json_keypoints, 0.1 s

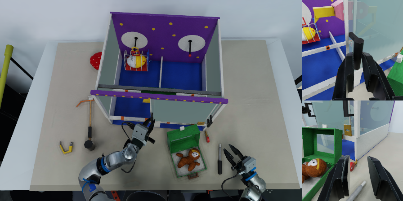R 239 -329 102, 84 53 -1, 53 -84 -1, 29. L 349 -6 181, 84 -52 -16, -52 -85 2, 13. Camera 75 -10 1044, 39 1 -92, -2 -100 -1
{"right": {"points": [137.7, -393.2, 103.5, 226.0, -308.3, 102.5, 252.3, -349.8, 102.3]}, "left": {"points": [247.8, 55.9, 200.3, 340.3, -20.0, 181.7, 357.4, 8.2, 181.1]}}

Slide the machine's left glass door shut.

{"right": {"points": [141.3, -381.5, 109.0, 227.7, -293.1, 107.9, 258.9, -343.5, 107.7]}, "left": {"points": [250.4, 67.7, 201.8, 344.5, -6.0, 183.8, 359.3, 18.7, 183.6]}}
